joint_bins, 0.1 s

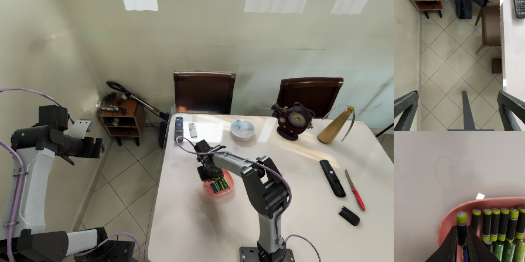R joints 35 113 75 -44 1 13, 319 -88 36, 13 6 -99, 38 -92 0, 10. L joints 12 74 90 -78 5 12, 277 356 305, 48 1 -88, -1 -100 -2, 90. Camera -109 -49 885, 64 2 -76, 4 -100 0

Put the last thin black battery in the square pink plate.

128 128 128 128 128 128 12 128 128 128 128 128 128 255
